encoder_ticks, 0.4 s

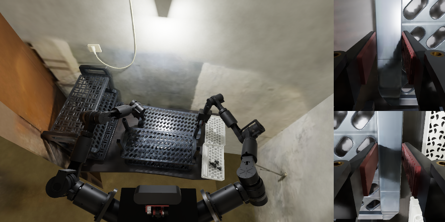R joints -41 54 62 -60 58 89 36, 603 -337 122, 4 0 -100, -16 -99 -1, 28. L joints -15 74 55 -55 -143 41 -32, 652 182 113, 21 -4 -98, -16 -99 0, 28. Camera -93 -11 1461, 52 -2 -85, 0 -100 3
1580,2663,2756,1366,2711,3064,2455,28,1876,2895,2671,1419,422,2510,1685,28

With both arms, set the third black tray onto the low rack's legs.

1598,2646,2761,1349,2722,3097,2461,0,1836,2877,2673,1388,425,2527,1680,24
